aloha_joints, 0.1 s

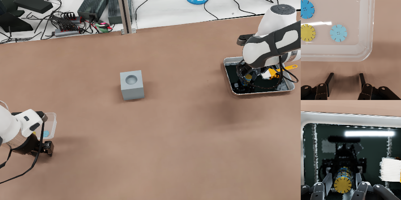R joints 6 32 -4 -117 1 149 3, 592 -501 14, 0 -3 -100, 1 -100 3, 50. L joints -5 12 -16 -156 13 168 -29, 359 365 11, 1 -3 -100, -7 -100 3, 50. Camera 57 -42 799, 52 -2 -85, -11 -99 -4
[-0.086, 0.211, -0.286, -2.723, 0.223, 2.932, -0.499, 0.57, 0.112, 0.552, -0.062, -2.042, 0.016, 2.608, 0.052, 0.57]

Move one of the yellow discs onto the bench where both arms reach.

[-0.045, 0.131, -0.353, -2.733, 0.144, 2.854, -0.443, 0.57, 0.057, 0.512, -0.019, -2.054, 0.046, 2.585, 0.002, 0.57]
